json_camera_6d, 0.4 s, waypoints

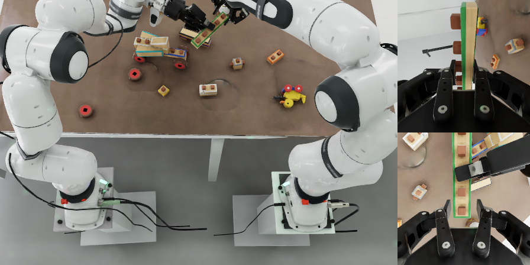R 78 -397 1175, -33 29 90, -71 -70 -4, 49. L 40 -357 1171, 87 48 6, -15 14 98, 27. Camera 1153, 0 -36 -93
{"right": {"position": [0.078, -0.397, 1.175], "rotation": [-0.617, 0.656, -0.436, -0.715, -0.698, -0.039], "gripper": 0.049}, "left": {"position": [0.040, -0.357, 1.171], "rotation": [-0.465, 0.865, -0.191, -0.147, 0.138, 0.980], "gripper": 0.027}}

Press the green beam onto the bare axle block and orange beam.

{"right": {"position": [0.076, -0.393, 1.180], "rotation": [-0.628, 0.651, -0.427, -0.707, -0.706, -0.036], "gripper": 0.050}, "left": {"position": [0.039, -0.357, 1.172], "rotation": [-0.464, 0.865, -0.190, -0.146, 0.136, 0.980], "gripper": 0.000}}
